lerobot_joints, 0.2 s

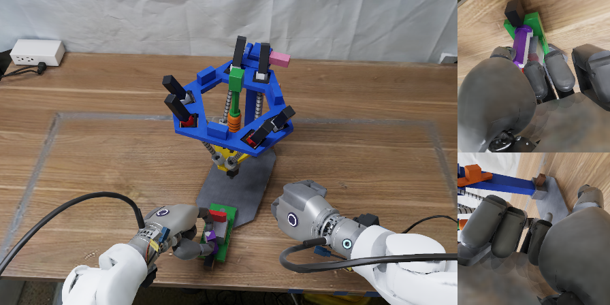R joints -73 -73 -10 -148 -96 20 22, 424 -121 158, 76 -27 -59, -38 -92 -7, 54, tips -36 -135 237, -33 -200 239, -7 -141 131, 15 -145 126, 32 -144 124. L joints 85 27 18 -139 58 23 -31, 377 61 82, 8 -44 -90, 98 20 -2, 16, tips -46 148 235, -46 173 236, -18 134 146, 1 139 144, 16 150 121. Camera 2 10 853, 61 3 -79, 5 -100 1
{"right_j1.pos": -72.7, "right_j2.pos": -73.4, "right_j3.pos": -10.2, "right_j4.pos": -147.6, "right_j5.pos": -96.1, "right_j6.pos": 19.9, "right_j7.pos": 22.2, "right_grip.pos": 57, "right_thumb_x.pos": -36.1, "right_thumb_y.pos": -135.0, "right_thumb_z.pos": 236.7, "right_index_x.pos": -32.7, "right_index_y.pos": -200.3, "right_index_z.pos": 238.6, "right_middle_x.pos": -6.7, "right_middle_y.pos": -140.7, "right_middle_z.pos": 131.4, "right_ring_x.pos": 15.2, "right_ring_y.pos": -145.2, "right_ring_z.pos": 126.4, "right_little_x.pos": 31.7, "right_little_y.pos": -144.2, "right_little_z.pos": 124.2, "left_j1.pos": 85.0, "left_j2.pos": 27.1, "left_j3.pos": 18.1, "left_j4.pos": -138.6, "left_j5.pos": 57.5, "left_j6.pos": 22.7, "left_j7.pos": -31.3, "left_grip.pos": 17, "left_thumb_x.pos": -46.3, "left_thumb_y.pos": 148.0, "left_thumb_z.pos": 235.0, "left_index_x.pos": -45.5, "left_index_y.pos": 172.8, "left_index_z.pos": 235.8, "left_middle_x.pos": -17.5, "left_middle_y.pos": 134.4, "left_middle_z.pos": 146.0, "left_ring_x.pos": 1.3, "left_ring_y.pos": 138.5, "left_ring_z.pos": 143.5, "left_little_x.pos": 16.1, "left_little_y.pos": 149.7, "left_little_z.pos": 121.4}

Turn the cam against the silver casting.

{"right_j1.pos": -72.7, "right_j2.pos": -73.4, "right_j3.pos": -10.2, "right_j4.pos": -147.6, "right_j5.pos": -96.1, "right_j6.pos": 19.9, "right_j7.pos": 22.2, "right_grip.pos": 59, "right_thumb_x.pos": -36.0, "right_thumb_y.pos": -135.1, "right_thumb_z.pos": 236.7, "right_index_x.pos": -32.6, "right_index_y.pos": -200.1, "right_index_z.pos": 238.6, "right_middle_x.pos": -6.7, "right_middle_y.pos": -140.7, "right_middle_z.pos": 131.4, "right_ring_x.pos": 15.2, "right_ring_y.pos": -145.2, "right_ring_z.pos": 126.3, "right_little_x.pos": 31.7, "right_little_y.pos": -144.1, "right_little_z.pos": 124.4, "left_j1.pos": 81.7, "left_j2.pos": 32.6, "left_j3.pos": 12.2, "left_j4.pos": -135.0, "left_j5.pos": 47.8, "left_j6.pos": 12.6, "left_j7.pos": -33.4, "left_grip.pos": 0, "left_thumb_x.pos": -46.3, "left_thumb_y.pos": 147.9, "left_thumb_z.pos": 235.1, "left_index_x.pos": -45.5, "left_index_y.pos": 172.7, "left_index_z.pos": 235.8, "left_middle_x.pos": -17.5, "left_middle_y.pos": 134.4, "left_middle_z.pos": 146.0, "left_ring_x.pos": 1.3, "left_ring_y.pos": 138.5, "left_ring_z.pos": 143.5, "left_little_x.pos": 16.1, "left_little_y.pos": 149.6, "left_little_z.pos": 121.4}
